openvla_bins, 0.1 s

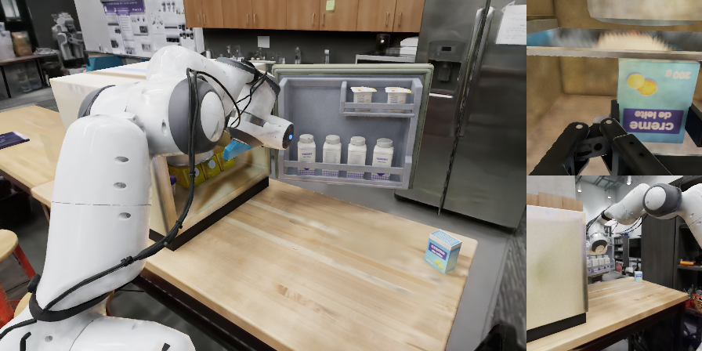R -195 -201 1091, -77 -30 56, -63 36 -68, 60. Camera 622, -4 -90 -44

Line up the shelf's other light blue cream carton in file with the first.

128 128 128 128 127 128 58
